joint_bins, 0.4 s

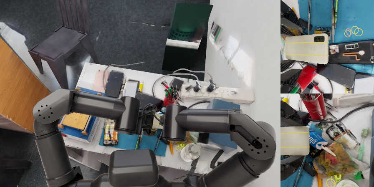R joints -154 -34 130 -138 71 -57 4, 340 -155 85, 29 2 -96, -95 9 -29, 75. L joints 55 164 83 -117 -70 -61 -12, 338 -98 108, 26 -37 -89, 95 -8 31, 99. Camera 16 -36 1093, 43 2 -90, 2 -100 -1

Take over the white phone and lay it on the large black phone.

128 128 128 128 128 128 128 136 129 127 127 128 126 129 130 245
